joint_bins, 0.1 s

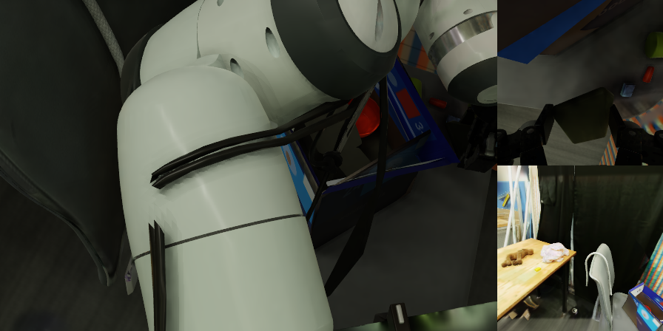R joints 7 74 -44 -98 77 129 -153, 474 -330 -285, -1 12 -99, 96 -28 -4, 60. Camera 0 23 810, 40 -5 -91, -14 -99 -1

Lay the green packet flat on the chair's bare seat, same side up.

128 131 130 130 130 129 128 57
